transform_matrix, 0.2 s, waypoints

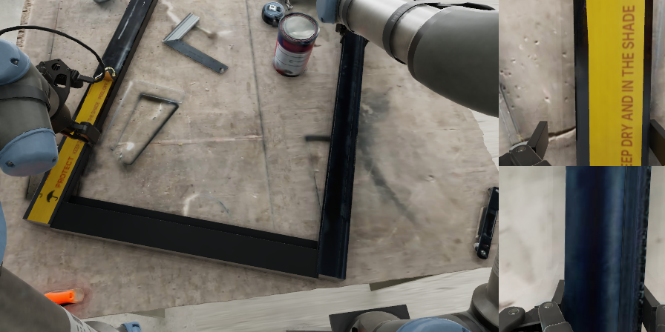R 769 -434 22, 15 -4 -99, -31 -95 -1, 59. L 511 299 23, 15 4 -99, -30 -95 -8, 87. Camera 79 -2 744, 41 -12 -90, -12 -99 7
right matrix: 0.938 -0.314 0.146 0.769 -0.312 -0.949 -0.039 -0.434 0.151 -0.009 -0.989 0.022; gripper: 0.059
left matrix: 0.940 -0.304 0.154 0.511 -0.313 -0.949 0.037 0.299 0.135 -0.084 -0.987 0.023; gripper: 0.087

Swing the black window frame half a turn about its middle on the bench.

right matrix: 0.927 -0.346 0.144 0.760 -0.344 -0.938 -0.044 -0.434 0.150 -0.009 -0.989 0.027; gripper: 0.019
left matrix: 0.929 -0.336 0.156 0.525 -0.345 -0.938 0.030 0.308 0.136 -0.082 -0.987 0.024
